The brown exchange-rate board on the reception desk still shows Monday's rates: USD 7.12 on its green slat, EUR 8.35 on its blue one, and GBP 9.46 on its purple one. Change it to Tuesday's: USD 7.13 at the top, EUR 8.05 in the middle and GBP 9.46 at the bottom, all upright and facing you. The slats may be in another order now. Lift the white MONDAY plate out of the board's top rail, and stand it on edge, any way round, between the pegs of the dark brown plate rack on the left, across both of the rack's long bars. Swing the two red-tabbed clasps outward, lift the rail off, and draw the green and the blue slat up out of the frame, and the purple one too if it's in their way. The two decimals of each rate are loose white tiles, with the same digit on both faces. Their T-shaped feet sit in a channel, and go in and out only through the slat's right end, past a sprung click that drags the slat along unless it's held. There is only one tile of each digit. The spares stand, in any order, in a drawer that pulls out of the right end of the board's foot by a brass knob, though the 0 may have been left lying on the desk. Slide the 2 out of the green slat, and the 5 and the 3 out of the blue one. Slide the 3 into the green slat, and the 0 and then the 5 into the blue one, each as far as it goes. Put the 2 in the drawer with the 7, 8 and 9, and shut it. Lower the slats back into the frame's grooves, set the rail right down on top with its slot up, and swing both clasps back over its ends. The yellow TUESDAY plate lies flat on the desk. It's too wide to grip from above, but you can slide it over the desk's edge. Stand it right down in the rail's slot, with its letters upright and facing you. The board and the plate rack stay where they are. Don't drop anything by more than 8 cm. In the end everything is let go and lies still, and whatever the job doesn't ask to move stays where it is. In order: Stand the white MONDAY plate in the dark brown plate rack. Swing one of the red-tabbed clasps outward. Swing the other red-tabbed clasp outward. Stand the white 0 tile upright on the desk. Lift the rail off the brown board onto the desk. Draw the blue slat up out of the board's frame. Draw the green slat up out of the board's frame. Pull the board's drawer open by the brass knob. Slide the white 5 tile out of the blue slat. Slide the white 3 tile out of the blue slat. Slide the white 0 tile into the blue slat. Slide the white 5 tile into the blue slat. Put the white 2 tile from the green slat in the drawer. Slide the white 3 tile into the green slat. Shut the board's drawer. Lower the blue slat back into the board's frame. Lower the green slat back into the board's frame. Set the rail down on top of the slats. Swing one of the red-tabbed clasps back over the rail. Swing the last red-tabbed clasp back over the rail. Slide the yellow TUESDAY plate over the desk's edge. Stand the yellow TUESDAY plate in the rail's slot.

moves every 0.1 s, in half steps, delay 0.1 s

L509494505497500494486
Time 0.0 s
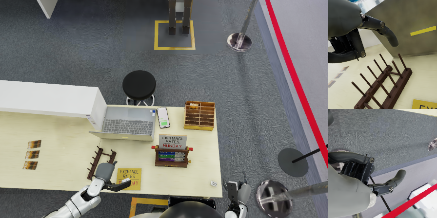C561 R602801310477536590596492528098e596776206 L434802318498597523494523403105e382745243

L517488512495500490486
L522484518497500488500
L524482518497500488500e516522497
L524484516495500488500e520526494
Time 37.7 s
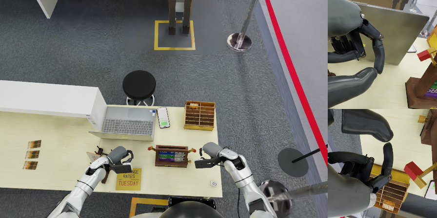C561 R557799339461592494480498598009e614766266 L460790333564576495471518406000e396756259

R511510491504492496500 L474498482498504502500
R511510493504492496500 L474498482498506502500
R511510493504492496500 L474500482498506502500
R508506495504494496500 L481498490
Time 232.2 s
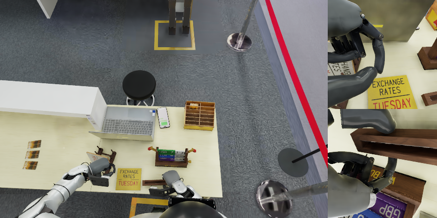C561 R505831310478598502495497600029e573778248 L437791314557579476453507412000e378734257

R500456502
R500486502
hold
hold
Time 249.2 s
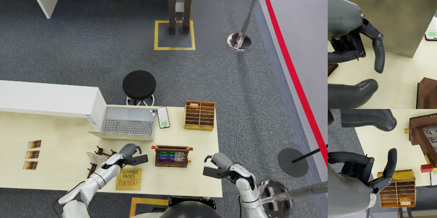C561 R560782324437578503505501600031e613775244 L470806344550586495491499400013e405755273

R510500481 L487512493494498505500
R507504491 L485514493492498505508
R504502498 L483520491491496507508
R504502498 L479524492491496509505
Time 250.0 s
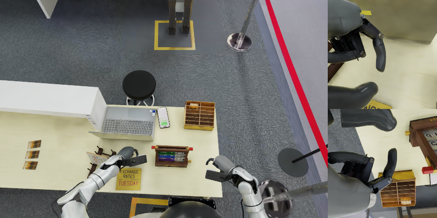C561 R562781320436577504505500600031e615775239 L464813341542590486496486401018e403755273

L481522492491496507508
L479522492489496507505
L479522492489496509500
L477522492491496509500
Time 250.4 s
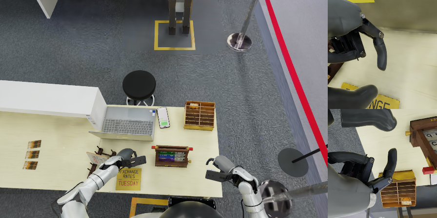C561 R562781320436577504505500600031e615775239 L462817339539590481498480402024e403755273

L486514495495496507500
L484516495493496507508
L483520491491496507508
L481520494491496509500
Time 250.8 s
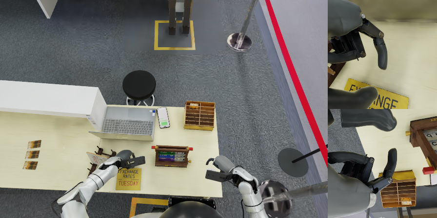C561 R562781320436577504505500600031e615775239 L458821337534591475502473404028e403755273

L485518493493496507500
L488514495492496505500
L487516493492498505500
L490512497494498505500
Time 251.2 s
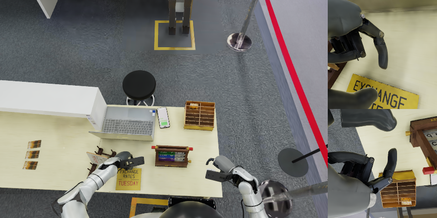C561 R562781320436577504505500600031e615775239 L455824335530591471505468406030e404755273

L492510497496498504508
L492510497496498504508
L492512497494498505500
L492510497494498505500
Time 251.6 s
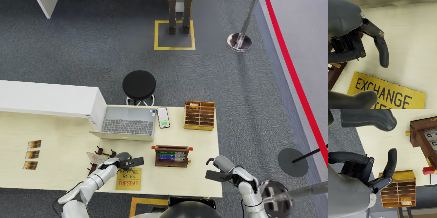C561 R562781320436577504505500600031e615775239 L454827334528590468507465407035e404755273

L494508499
L494508499496498502500
L494506499496498504500
L494506499
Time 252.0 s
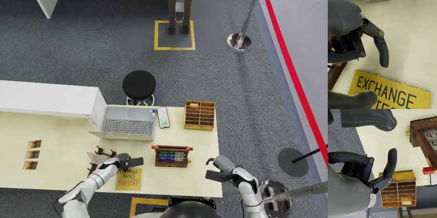C561 R562781320436577504505500600031e615775239 L452828334526590465508462408035e405755274

L494506499498498502500
L494506497496498502500
L494508497
L494508499496498502500
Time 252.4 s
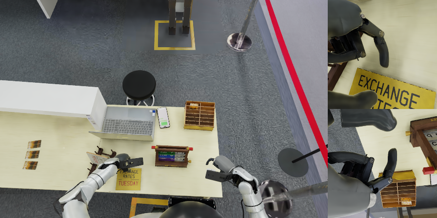C561 R562781320436577504505500600031e615775239 L452829333525590464510460409035e405755274

L494506499
L496506498498498502500
L494506499496498504500
L494508497
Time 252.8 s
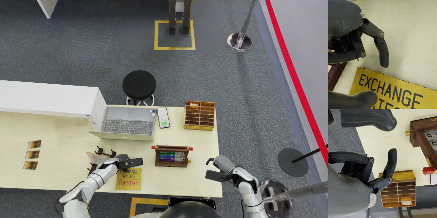C561 R562781320436577504505500600031e615775239 L451831332524589462511459410035e405755274

L496504500
hold
hold
hold
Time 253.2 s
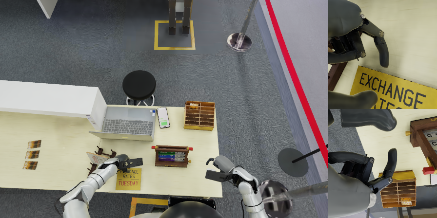C561 R562781320436577504505500600031e615775239 L450831332523589461511458410035e406755274

hold
L500512500
L500524500
L500522498
L502520498
L502524498
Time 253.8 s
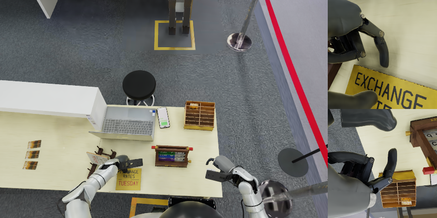C561 R562781320436577504505500600031e615775239 L450835332523589461512458410035e408757275

L501516488
L502506478
L497502472
L493502472
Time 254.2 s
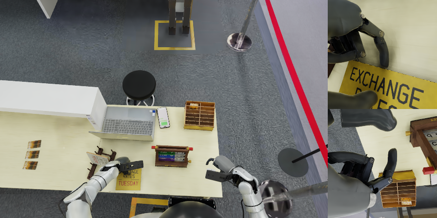C561 R562781320436577504505500600031e615775239 L450838330523589462511458410035e408758273

L494502476
L494502480
L496500480
L496500480
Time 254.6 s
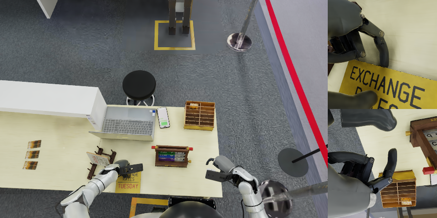C561 R562781320436577504505500600031e615775239 L450838325523589461511458410036e406758270

L496500482
L495502490
L495502492
L497500490
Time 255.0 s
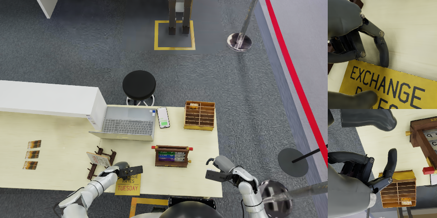C561 R562781320436577504505500600031e615775239 L450838323523589461511458410036e404758268

L497500486
L497500488
L495500490
L495500490
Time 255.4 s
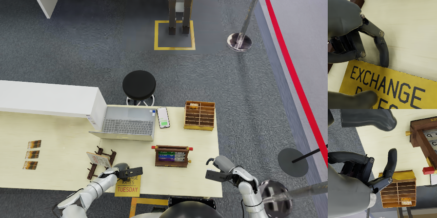C561 R562781320436577504505500600031e615775239 L450838320523589461511458410036e403758267

L497500490
L497500490
L497500492
L495500492
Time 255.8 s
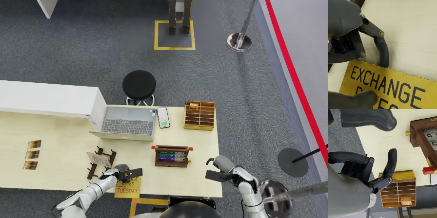C561 R562781320436577504505500600031e615775239 L450838319523589461511458410036e402758266

L497500490
L497500490
L497502490
L497502492
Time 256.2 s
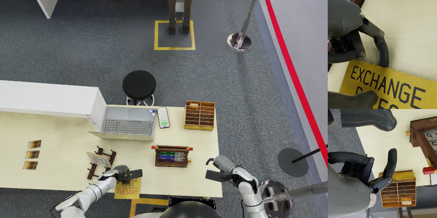C561 R562781320436577504505500600031e615775239 L450838317523589461511458410036e401758265

L497500492
L496500496
L496500498
hold
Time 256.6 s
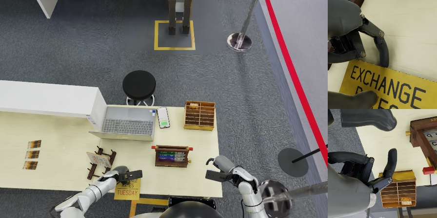C561 R562781320436577504505500600031e615775239 L450838316523589461511458410036e401758264

hold
L498498500
L498496500
L496476500
L494456499498498500500
L487470489498496498500
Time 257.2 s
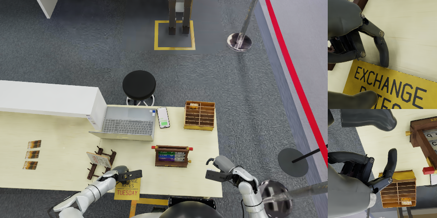C561 R562781320436577504505500600031e615775239 L449834316523589461512458410036e399757264

L482490478498494496500
L481500472498494496500
L481500472498494496500
L483500471496494496500
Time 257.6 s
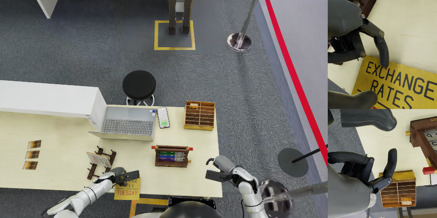C561 R562781320436577504505500600031e615775239 L447832312527588461514456411036e395754260

L483500471496494496500
L484500473498494496500
L486500479
L486500479498496498500
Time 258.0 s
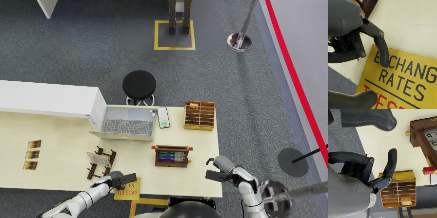C561 R562781320436577504505500600031e615775239 L443831307531587461517454413036e391753256

L486500479498494496500
L484502473495494494500
L483500471495494494500
L484500473498492496500
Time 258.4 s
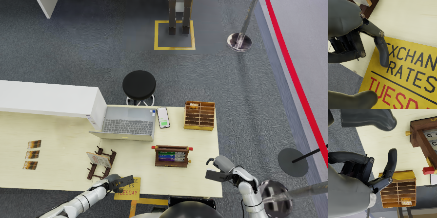C561 R562781320436577504505500600031e615775239 L441831304535585460518452414036e389752254

L484500473498492496500
L486502473496494496500
L484502473493490493500
L484500475493486491500
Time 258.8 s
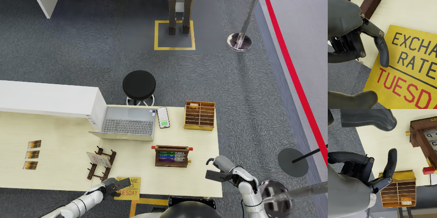C561 R562781320436577504505500600032e615775239 L438831298541582461522449416036e386749249

L481502472493486491500
L484500475495490492500
L482502478493484491500
L484500477491478485500
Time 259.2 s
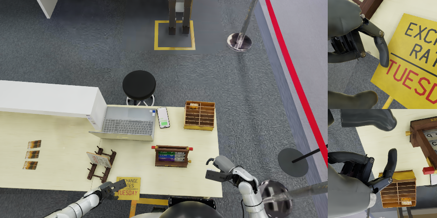C561 R562781320436577504505500600032e615775239 L435831294550578462526444421036e384748246

L486504477491484489500
L484504479491482489500
L482500482488474483500
L482504478486472481500
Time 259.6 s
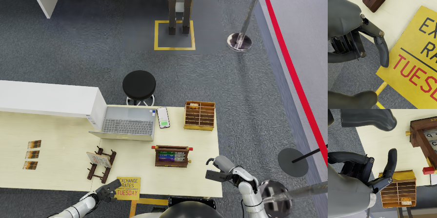C561 R562781320436577504505500600032e615775239 L432831291564569466531436429036e383747242

L482504480486472481500
L486504481486472481500
L486504483488472481500
L489504485488472481500
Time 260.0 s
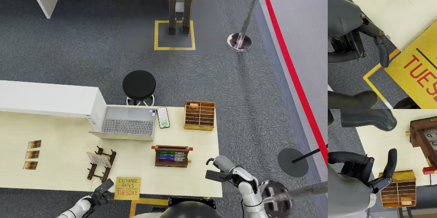C561 R562781320436577504505500600032e615775239 L429831288580556476535426443036e383746238

L493504485486472481500
L493504489486472479500
L493504489486472479500
L493502491486470479500
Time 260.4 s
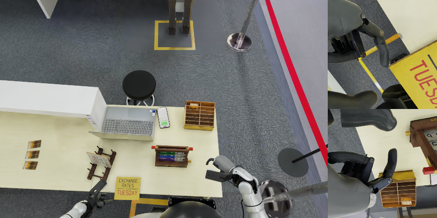C561 R562781320436577504505500600032e615775239 L426831286590541490534416457036e383746235

L495502490486470479500
L495504490488472479496
L495502490488472479500
L495502492486472479500
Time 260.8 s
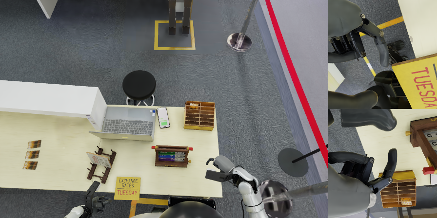C561 R562781320436577504505500600032e615775239 L425831285596527508528408472036e385748232

L495504492486472479500e514512473
L495504490488470479500e517512468
L501506484486470479500
L499506486486472479500
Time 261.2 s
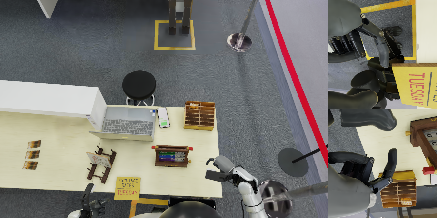C561 R562781320436577504505500600032e615775239 L423831285595514527518403486036e387749227

L495504492486472479500
L499510492486474481500e531522465
L504514496490476481500e541528464
L517522486493484485500
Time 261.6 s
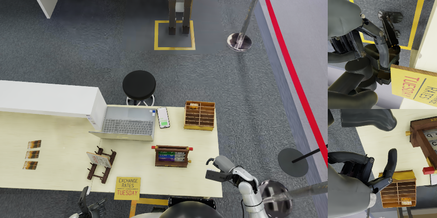C561 R562781320436577504505500600032e615775239 L421832285589504545506400497036e390752223

L514520495495494494500
L509514505
L509512505e533522489
L509510505e537524485
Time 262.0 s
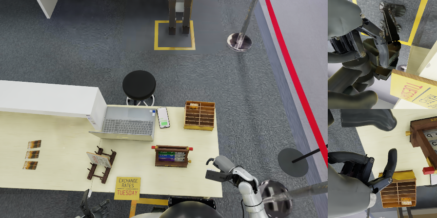C561 R562781320436577504505500600032e615775239 L422836284587502549503400499036e395755221

L516514497498496496500
L512512497
L506508503
L505508506
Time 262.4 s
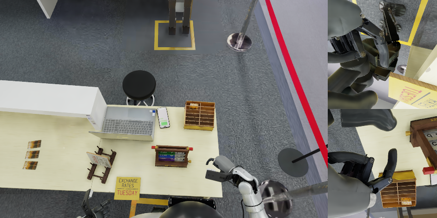C561 R562781320436577504505500600032e615775239 L424838284587502550502400500036e400759220

L506506503
L506506503502498498500e520512498
L506506503e522514498
L510510501
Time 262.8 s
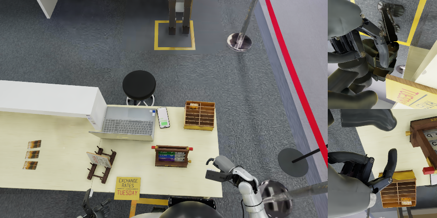C561 R562781320436577504505500600032e615775239 L424839284586502550502400500036e402760220

L508508503
L507506505
L506506503500500498500
L506506503
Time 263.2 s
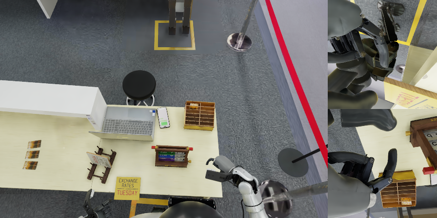C561 R562781320436577504505500600032e615775239 L425841285586501551501400500036e404762221

L504506504
L504502502
L504500502
hold
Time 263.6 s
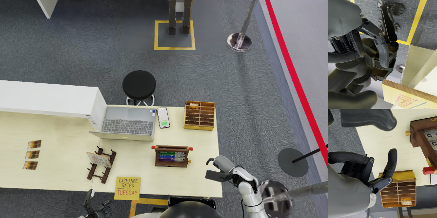C561 R562781320436577504505500600032e615775239 L425842285586501551501400500036e404762222

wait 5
L507500509
L514500519500504500500
L514500519
L516500519
L524500516500502500500
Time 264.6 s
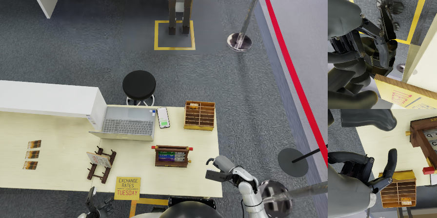C561 R562781320436577504505500600032e615775239 L428842288587501549501400500036e405763223

L519498510
L517500510
L521502512
L517500510
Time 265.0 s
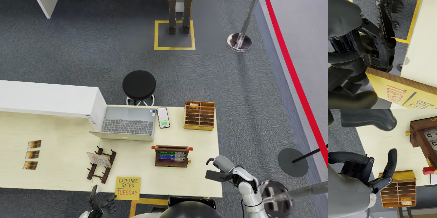C561 R562781320436577504505500600032e615775239 L431842290587501548501400500036e406764224

L509500505500500498491
L502500502498500500491
L502500500500500500486
L500500500500500500490
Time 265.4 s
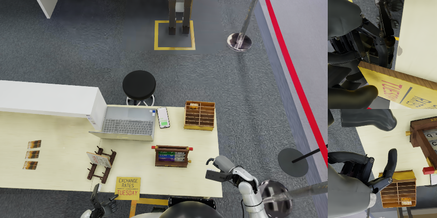C561 R562781320436577504505500600032e615775239 L434842292588500548501400500026e407765225

L500502500498500500490
L498502500498500500493
L498494500500500500493
L500486500
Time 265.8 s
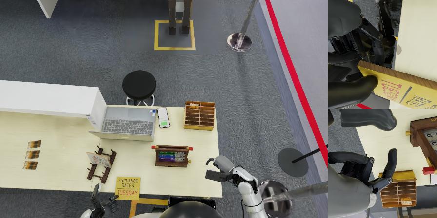C561 R562781320436577504505500600032e615775239 L434842292588500548500400500007e407765224

L498466498
L496448498
L495438494
L495436492
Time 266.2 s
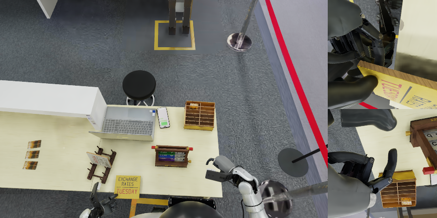C561 R562781320436577504505500600032e615775239 L435833293587500548500400500006e404762220

L495464492
L497492492
L498500496
hold
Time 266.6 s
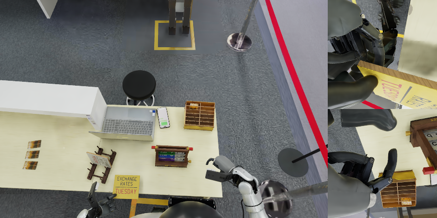C561 R562781320436577504505500600032e615775239 L435827292588500548500400500006e401758217

hold
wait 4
R496500500498500502500 L510496503504500500497
R492498501494500505500 L521490506508500501497
R490498503494500505500 L527488508512500501497
